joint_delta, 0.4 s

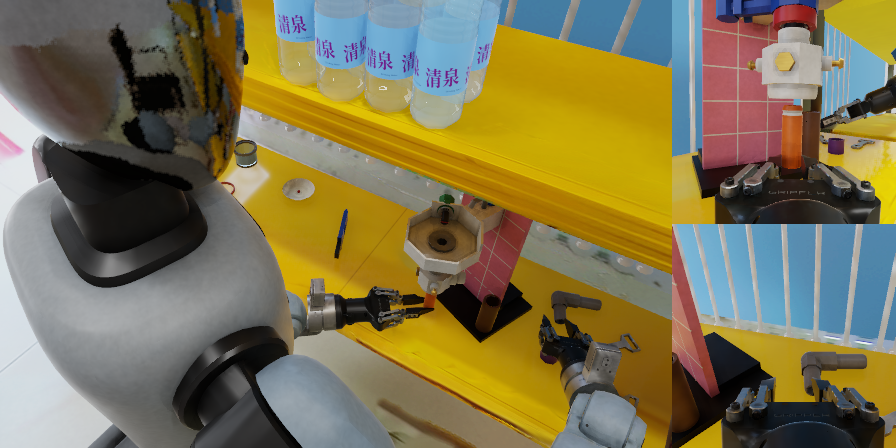R joints -35 53 -5 72 35 -9 -28, 639 -155 56, 66 63 -42, 68 -74 -5, 40. L joints 70 -71 -4 -86 -12 -25 7, 465 26 52, 84 -54 1, -54 -84 0, 21. Camera -61 -361 924, 42 56 -71, 80 -60 0

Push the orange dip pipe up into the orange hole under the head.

R545516487464485461509501 L499501502500499500499490
